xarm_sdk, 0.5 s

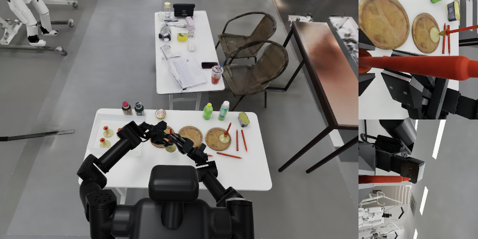R 482 18 255, 43 79 44, 88 -48 0, 11. L 489 34 173, -1 -76 -65, -100 0 1, 33. Camera -109 -12 1338, 55 0 -84, 3 -100 2
right.set_servo_cartesian([481.6, 17.9, 254.7, 0.2, -64.1, -118.8])
right.set_gripper_position(89)
left.set_servo_cartesian([488.6, 33.5, 173.2, 179.3, -49.8, -89.6])
left.set_gripper_position(265)

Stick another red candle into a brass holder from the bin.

right.set_servo_cartesian([479.6, 18.3, 235.7, -0.1, -64.9, -120.1])
right.set_gripper_position(0)
left.set_servo_cartesian([488.6, 31.6, 174.2, 179.3, -50.1, -89.8])
left.set_gripper_position(156)
